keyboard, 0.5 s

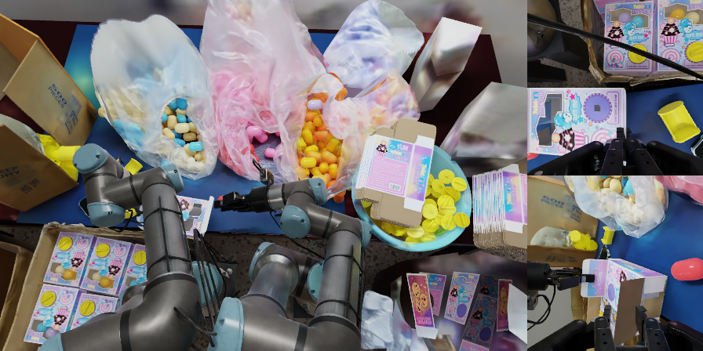R -129 1077 338, -90 44 0, 44 90 2, 34. L -364 1096 352, 15 99 -4, -97 15 18, 2. Camera 1209, 0 93 38, 100 0 0

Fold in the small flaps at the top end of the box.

R> a2 k3 e2 j1 L> x1
